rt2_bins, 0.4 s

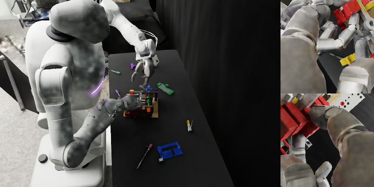R 301 18 119, 12 71 -69, -98 21 4, 16, tips -43 -82 195, -42 -107 196, -24 -78 97, -5 -82 91, 16 -87 80. L 345 74 191, -66 -20 -72, 73 -42 -55, 47, tips -50 67 199, -48 123 199, -25 77 99, -5 79 94, 14 83 85. Camera 259 -829 1058, 8 68 -73, 99 -12 0

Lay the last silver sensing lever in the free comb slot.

0 129 128 128 128 128 128 255 128 128 128 128 128 128 128 128 128 128 128 128 128 128 128 128 128 128 128 128 128 121 128 128 128 128 128 128 128 128 128 128 128 128 128 128 128
